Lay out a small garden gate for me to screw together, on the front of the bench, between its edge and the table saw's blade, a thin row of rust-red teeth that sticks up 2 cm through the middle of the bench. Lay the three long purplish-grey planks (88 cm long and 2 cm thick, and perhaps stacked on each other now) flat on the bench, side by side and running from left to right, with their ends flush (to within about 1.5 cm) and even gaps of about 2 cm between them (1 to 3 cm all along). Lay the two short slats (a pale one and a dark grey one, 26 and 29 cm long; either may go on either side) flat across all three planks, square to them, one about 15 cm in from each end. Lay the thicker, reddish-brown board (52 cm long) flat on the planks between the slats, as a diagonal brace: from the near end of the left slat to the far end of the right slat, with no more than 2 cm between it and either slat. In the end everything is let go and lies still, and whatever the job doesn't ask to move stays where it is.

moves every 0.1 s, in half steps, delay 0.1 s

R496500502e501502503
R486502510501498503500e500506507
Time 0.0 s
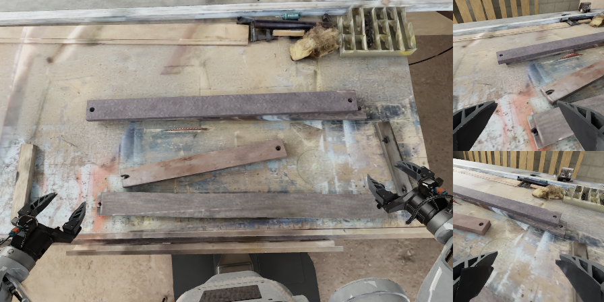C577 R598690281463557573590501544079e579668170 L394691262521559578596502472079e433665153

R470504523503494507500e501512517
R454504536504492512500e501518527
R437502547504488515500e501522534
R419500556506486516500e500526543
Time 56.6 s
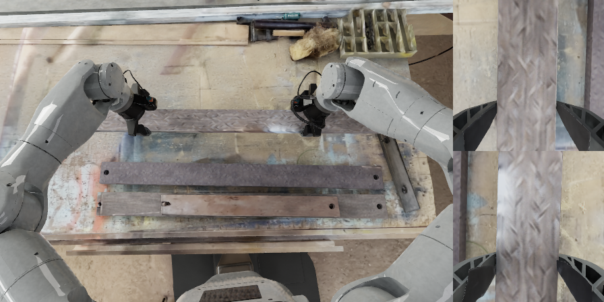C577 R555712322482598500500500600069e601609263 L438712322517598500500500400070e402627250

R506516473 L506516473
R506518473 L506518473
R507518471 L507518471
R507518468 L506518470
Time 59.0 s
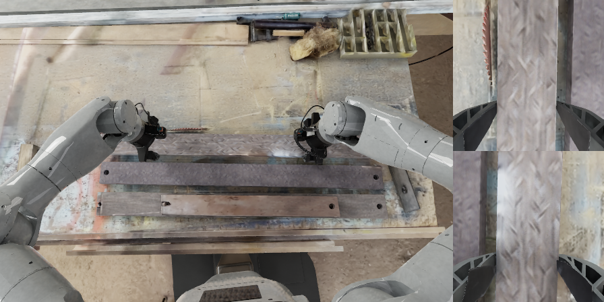C577 R559726306483598501501499600069e608614256 L442725307518598500500501400070e397631242

R502512494 L501512496
R501512496 L501512496
R501512496 L501512496
R502512494 L501512496
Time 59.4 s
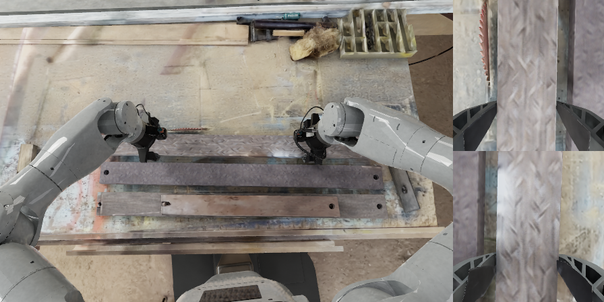C577 R559727306483598501501499600069e607614257 L442727307518598500500501400070e397632242

R500512493 L501512496
R501510496 L501510496
R501506496 L499506497
R501504496 L499504497
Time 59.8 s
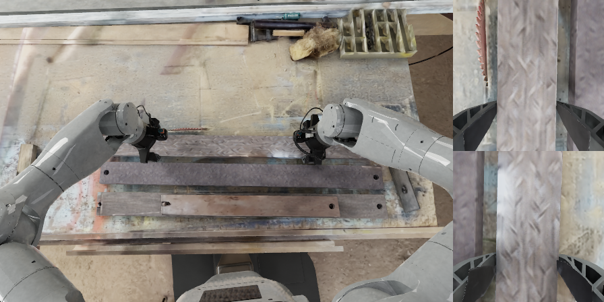C577 R559728306482598501501499600069e607615257 L442728307518598500500500400070e397632242

R501504496 L501504496
R501504496 L501504496
R501504496 L502502497
R501504496 L501502498
R501504496
R501504496500500500514 L501500498497500501514
R502502497500500500511 L501500498498500499510
R501502496500500500509 L501500498500500500508
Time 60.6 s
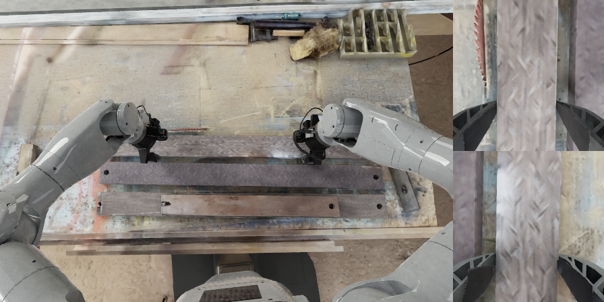C577 R559729306482598501501499600078e607615257 L442728307517598500499500400077e397632242

hold
hold
hold
hold
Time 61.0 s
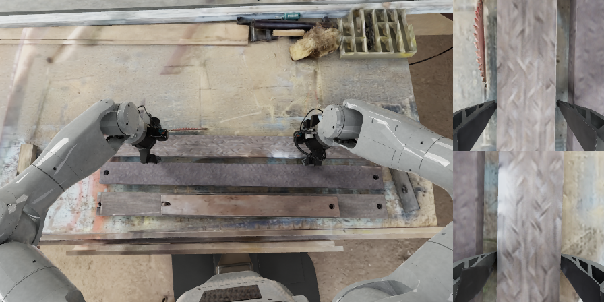C577 R559729305482598501501499600079e608614256 L442728307517598500499500400078e396631241

R498474499 L496476499
R497448498 L494450498
R470428477501500510500 L464430493502484497500
R445424456501500520500 L435424485505470496500
R432424440500500524500 L412426477504464498500
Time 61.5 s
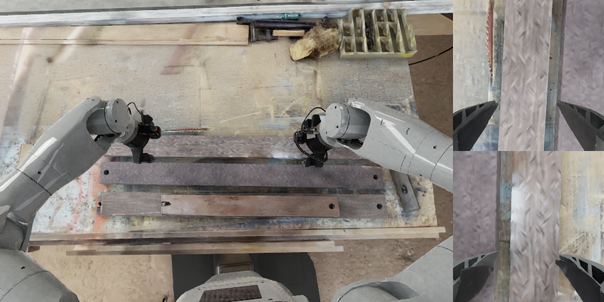C577 R554718299477597500501500600079e612612250 L434717304518598502511500401078e392627235

R430422439502500523500 L417426476505464496500
R430428439502498523500 L416430478505464496500
R431434442503498521500 L418436479504464498500e475486426
R453462459501500513500 L442460485504476498500e486496449
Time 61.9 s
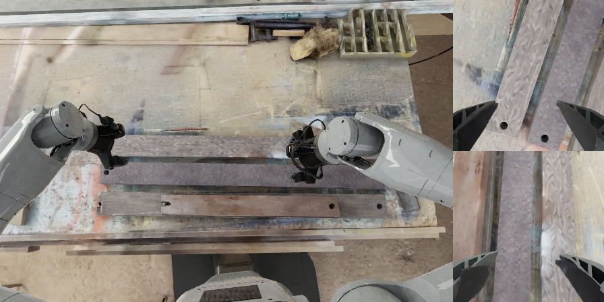C577 R541704287462593500501500600079e617611241 L416704299518598509537502407078e385622220

R469484474 L465482491502486497500
R480494484 L477494492501490498500
R477496480501500503500 L474492492501488498500
R479498481 L476494493501488498500
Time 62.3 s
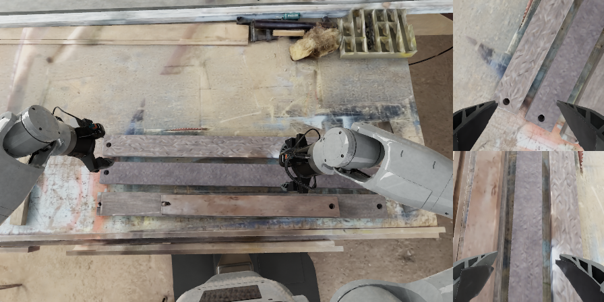C577 R535702282460592501501499600079e619612239 L410701297519597512545503411078e383621214

R481502478 L476496493501490498500
R478506478 L474500492501490498500
R477508477 L471500493502488501500
R477508477 L471500493502488501500
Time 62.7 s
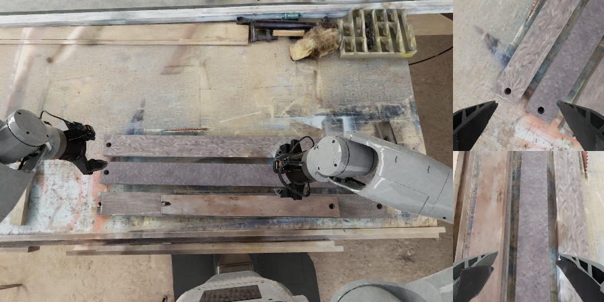C577 R532703278459591501502499600079e618612239 L404701296518597515552503415078e382620210

R478506478 L474500492501488498500
R480506477 L471500493501488498500
R480506479 L473500494501490498500
R478506478 L474500492501490498500
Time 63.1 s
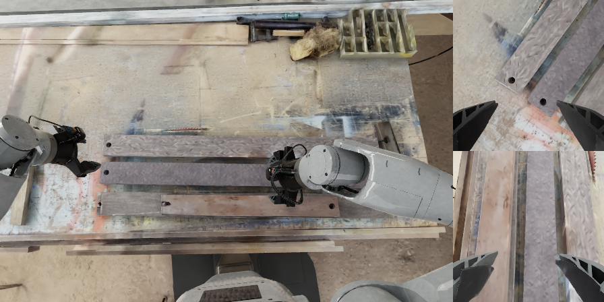C577 R528705275459591501502499600079e617613242 L399701294517597516559503419078e382619207

R478508478 L473500494501488498500
R478508476 L471500493503488499500
R478508476 L471500493502488501500
R478506476 L472502491500488500500
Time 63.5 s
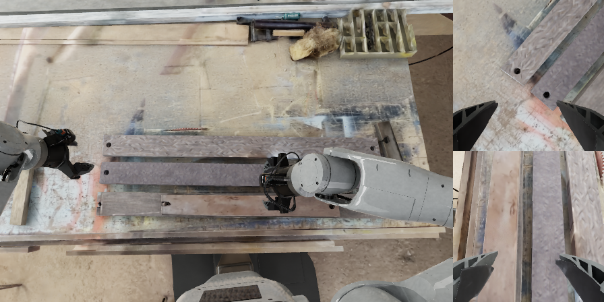C577 R524706271459591502502499600079e616613244 L393701293516597519565504424078e381619204

R478506478 L473502494501488498500
R480506479 L471500493501490498500
R482506481 L476500493501490498500
R483506482 L478500493501490498500
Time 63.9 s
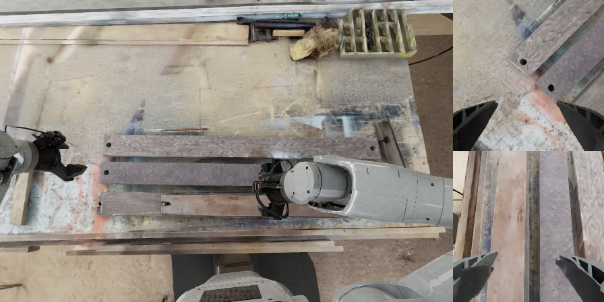C577 R520708267459591502502499600079e614615247 L388701291516596521571503430078e381618201

R485506483 L480502494500492500500
R485506483 L480502494500492500500
R486504486 L484502494500494500500
R487502487 L484502494500494500500
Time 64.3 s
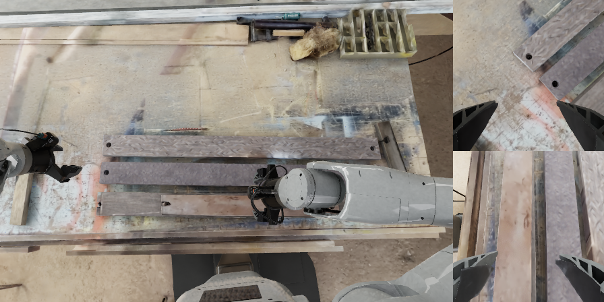C577 R517709264459591501501499600079e613616249 L384701290515596522575504433078e381617200

R489502491 L488500497500494500500
R491502489 L486500496500494500500
R491502492 L488500497
R491502492 L491502496501496498500
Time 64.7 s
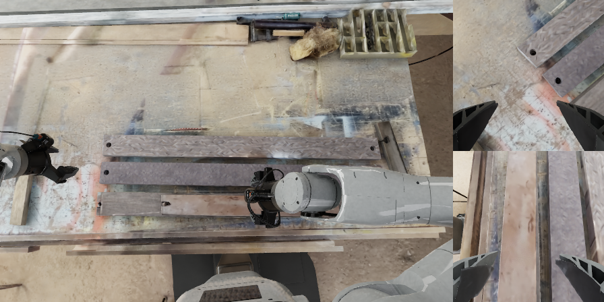C577 R516709263459591501501499600079e612616251 L382701290514596523577504436078e381617199

R493502493 L492502497
R494502491 L492502497500496500500
R493502493 L492500497
R493502493e491492513 L492500497500496500500
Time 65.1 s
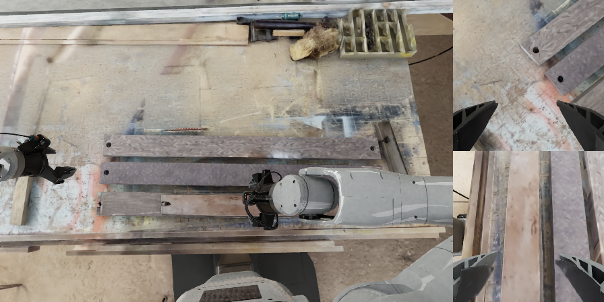C577 R515710261459591501501499600079e611617252 L380702289514596523578504438078e381617198

R493502493e491490513 L492500497
R493500496 L492500497500496500500
R495498497 L495500497
R495500497 L494500498
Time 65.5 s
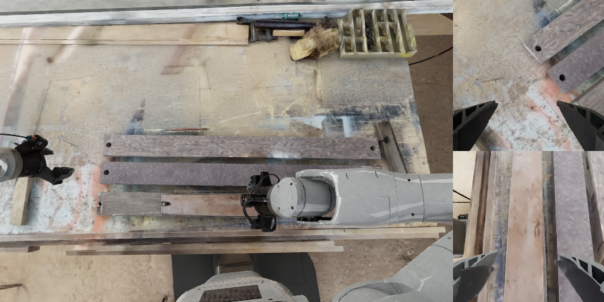C577 R514710260459591501501499600079e609616254 L379702289514596524580504440078e381617198

R493500496 L494502498501498498500
R493502493 L494502498
R493502493 L492502497500496500500
R494502494 L494500498
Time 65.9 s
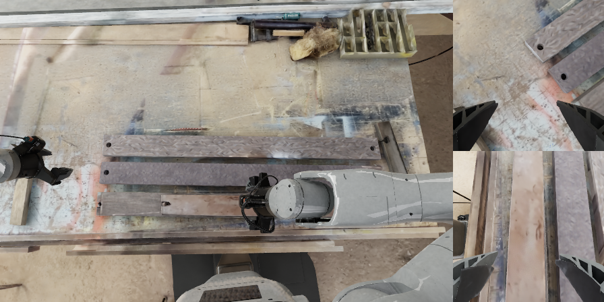C577 R513711259459591501501499600079e609616255 L378702288514596524581503441078e381617198

R497500498e494490508
Re496488507
hold
hold
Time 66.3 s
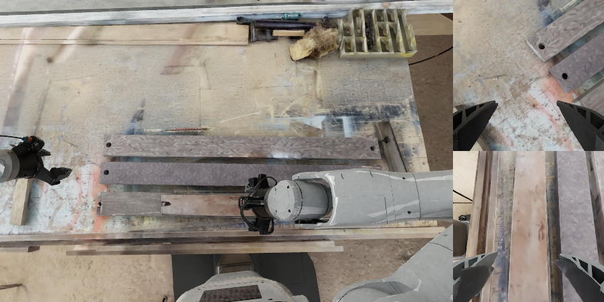C577 R512711259460591501501500600079e608616256 L377702288513596524581504442078e381617197

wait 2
R499510502 L491502496500496500500
R501520503 L482502495501492498500
R503526499 L476502493501490498500
R504526498 L478502493500492500500
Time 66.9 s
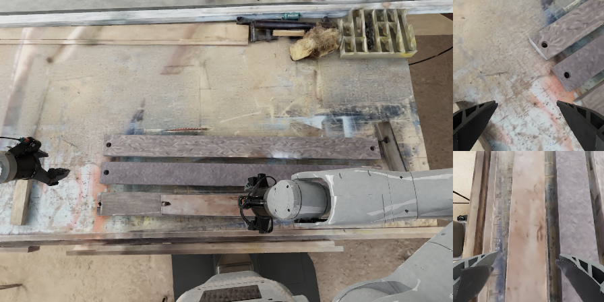C577 R512713260459591501501499600079e607617257 L374702287513596525584503445078e381616197

R502524497 L482504495502492501500
R503522499 L483504496502492501500
R501518498 L484502494
R503518499 L486502496500496500500
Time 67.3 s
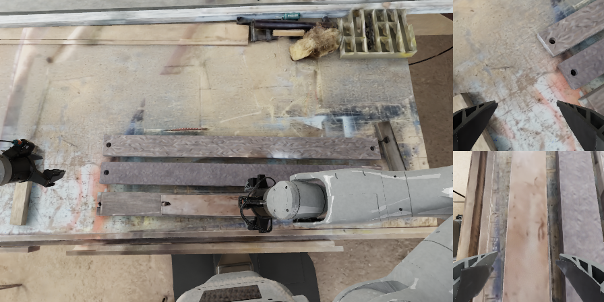C577 R512717260459591501501499600079e606618258 L371702286511596527586504449078e381616196

R501516498 L488502497501494498500
R503516499 L488502497
R501514498 L489502498500496500500
R504512498 L492502497
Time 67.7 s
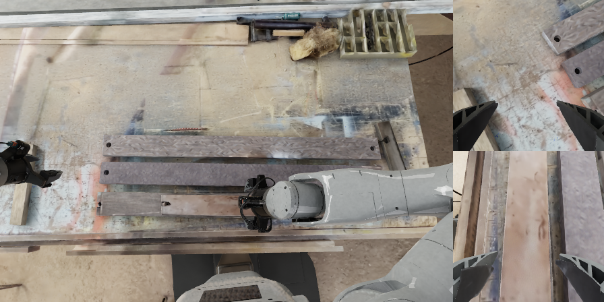C577 R512720260459591501501499600079e605619258 L369703286511596527588503452078e381616195

R502510497 L492500497500496500500
R501508498 L494500498
R501508498 L494500498
R503508499 L494502498
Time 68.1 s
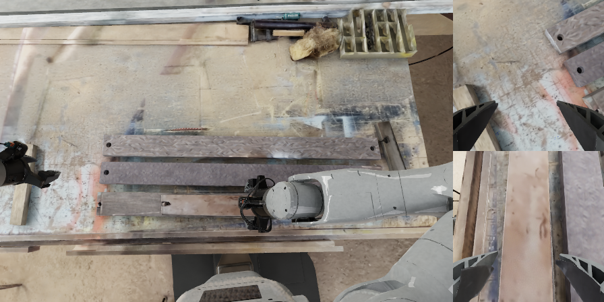C577 R512721260459591501501499600079e605620259 L368703285511596527589503454078e381616195

R503508499 L492502497500498500500
R501510498 L492502497500496500500
R501510498 L494500498
R501510498 L492502497500496500500
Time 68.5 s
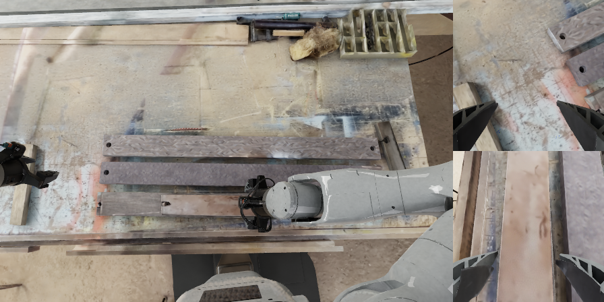C577 R512722260459591501501499600079e605620259 L366703285510596528590503456078e381616195

R501508498 L492502497
R501508498 L489502498500496500500
R501508498 L491500499
R501506498 L496500499
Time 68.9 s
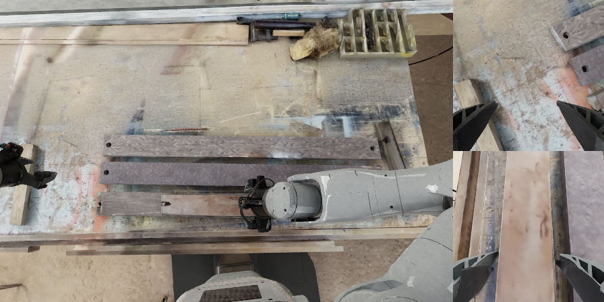C577 R512723260459591501501499600079e604621259 L365703284510595528591503458078e381616195

R501504498
R501504498
R501504498
hold
hold
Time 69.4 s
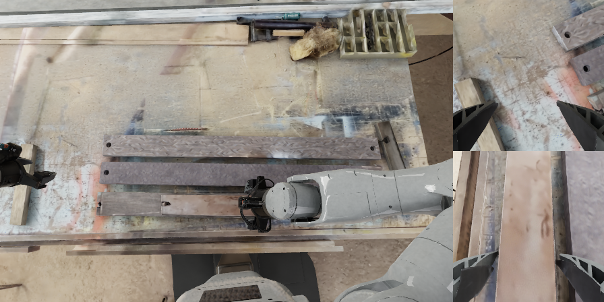C577 R512724260459591501501500600079e604621260 L364703284510595528591503458078e381616195

R500500500499498502460
R500500500499498502460
R502500501500500500473
R502498501500500500481
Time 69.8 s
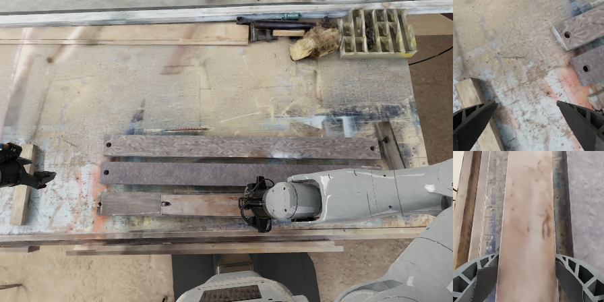C577 R512724259459591500500500600059e604621260 L364703284510595528591503458078e381616195

R502498501500500500481
R502500501500500500481
R500480500
R499460502
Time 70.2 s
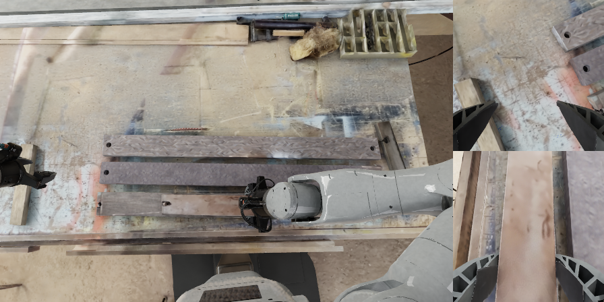C577 R513723259460592500501500600059e604620259 L364703284510595528591503458078e381616195

R489450512501496503490
R483450525502490504490
R477440557503476502490
R469428585503466502490
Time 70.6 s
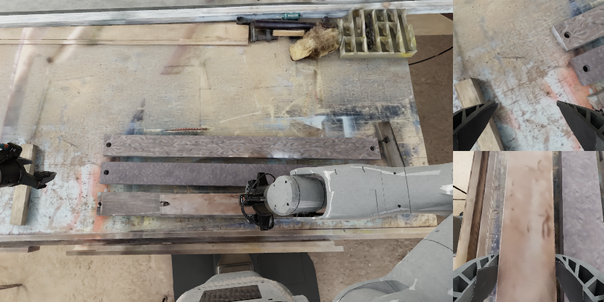C577 R513715262461592494492504600059e604615260 L364703284510595528591503458078e381616195

R466432593508470503490
R474446574508478503490
R485472533503488502490
R491486518503496502490
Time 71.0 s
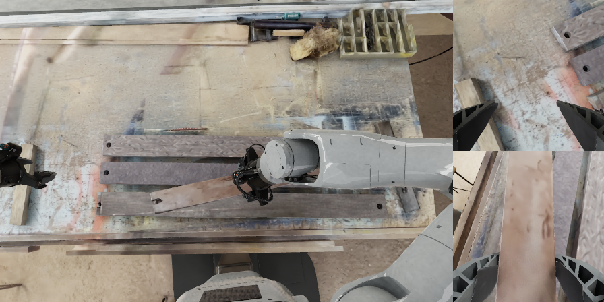C577 R508705275461592490477501597059e599607264 L364703284510595528591503458078e381616195

R494494506
R493494503
R494494501
R494494501
R494494501
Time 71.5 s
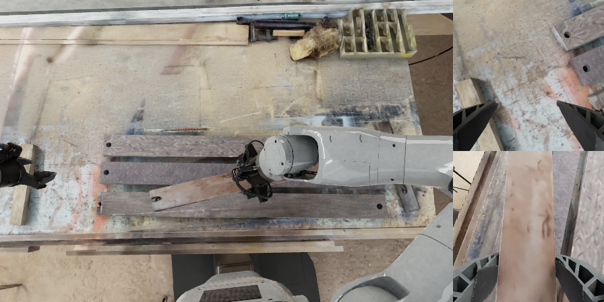C577 R508705276461591490477500597059e599607264 L364703284510595528591503458078e381616195

R496496499
hold
hold
hold
